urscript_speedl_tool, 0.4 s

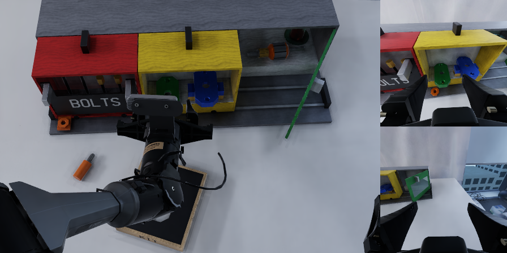R 338 587 182, 14 19 97, 99 1 -15, 98. L -39 638 397, 4 36 93, 100 1 -5, 67. Camera 755, 0 88 48, 100 0 0

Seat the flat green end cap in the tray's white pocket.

speedl(in_tool([0.000, 0.000, 0.000, 0.00, 0.00, 0.00]), a=5) # right
rq_move(0) # right
speedl(in_tool([-0.041, -0.004, 0.018, 0.10, 0.01, -0.01]), a=5) # left
rq_move(84) # left
